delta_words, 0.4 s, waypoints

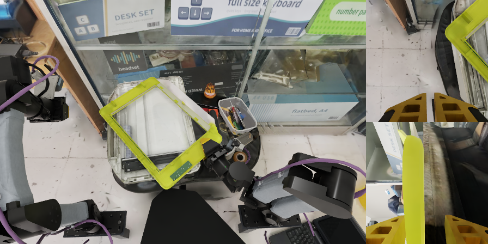R 64 703 343, -55 3 84, 3 100 -2, 31. L -375 542 373, -1 88 47, 100 0 3, 3. Camera 852, -1 85 53, 100 1 0

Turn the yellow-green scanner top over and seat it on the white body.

R left 5 up 8 away 3 tipaway 1 tipleft 1 close 1 L right 0 close 1
